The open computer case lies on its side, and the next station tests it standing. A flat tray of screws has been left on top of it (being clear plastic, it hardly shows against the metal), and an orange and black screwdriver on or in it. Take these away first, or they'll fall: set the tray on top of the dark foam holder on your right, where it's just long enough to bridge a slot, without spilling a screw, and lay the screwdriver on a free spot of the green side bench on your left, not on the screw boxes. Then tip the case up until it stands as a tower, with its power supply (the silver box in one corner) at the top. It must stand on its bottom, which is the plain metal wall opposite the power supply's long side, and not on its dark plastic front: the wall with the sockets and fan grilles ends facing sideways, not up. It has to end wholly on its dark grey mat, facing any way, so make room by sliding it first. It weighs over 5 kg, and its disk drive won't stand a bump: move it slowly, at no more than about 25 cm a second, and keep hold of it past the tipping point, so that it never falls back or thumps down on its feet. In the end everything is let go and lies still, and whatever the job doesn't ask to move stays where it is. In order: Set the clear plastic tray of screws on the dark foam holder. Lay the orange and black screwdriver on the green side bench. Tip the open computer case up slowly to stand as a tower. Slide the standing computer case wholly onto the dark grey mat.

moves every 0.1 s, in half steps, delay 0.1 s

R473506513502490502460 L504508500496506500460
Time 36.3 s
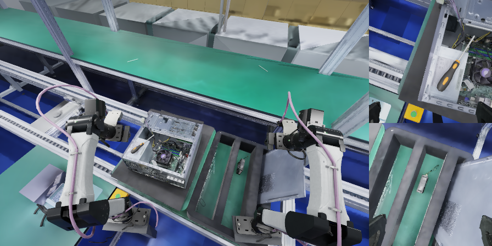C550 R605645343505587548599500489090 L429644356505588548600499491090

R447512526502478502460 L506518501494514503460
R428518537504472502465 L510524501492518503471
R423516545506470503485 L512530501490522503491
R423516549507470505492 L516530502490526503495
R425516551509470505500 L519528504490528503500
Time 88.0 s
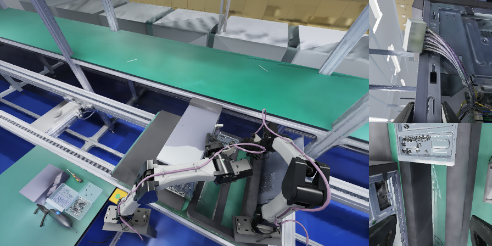C550 R586694363459585533575552460069 L529636348484506599511599496025

R504498500 L507512473498506500500
L507512473498506500500
L507512473498506500500
L509512473498506498500
L509512473498506498500
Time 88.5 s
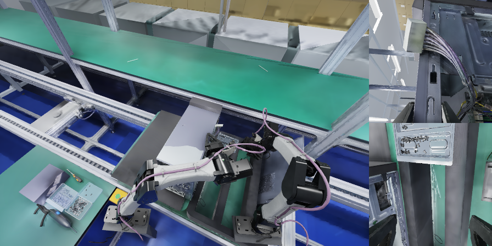C550 R587694363459585532575552459069 L529636348484506598512599496025

L509512473498506498500
L509512473498508498500
L509512473498508498500
L509512473498508500500
L509512473496508500528
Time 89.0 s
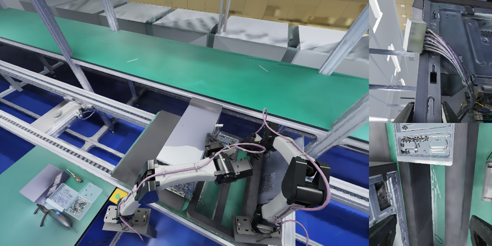C550 R587694363459585532575552459069 L529636348484506598512599496025

L509512473496508500528
L505508475498506504518
L495494491503500508500
L487488506505496507500
L491488507505496507500
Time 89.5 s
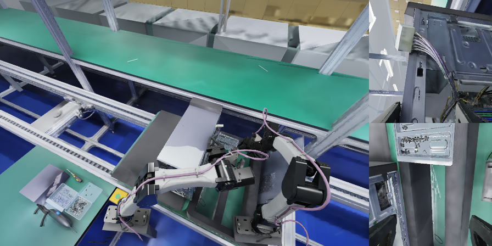C550 R587694363459585532575552459069 L531639343489510599515598491052

L497494508505498507500
L499500508505498507500
L501502508505498507500
L501504506505498507500
L502504502
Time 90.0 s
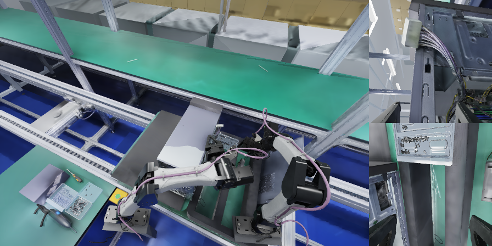C550 R587694363459585532575552459069 L530637344488509599513599493052

L504504500
hold
hold
L498494498
L500492498
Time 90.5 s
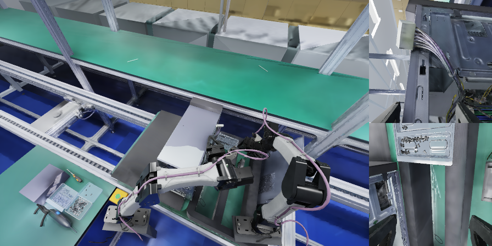C550 R587694363459585532575552459069 L530639344487507599510599494052

L500494498
hold
hold
hold
hold
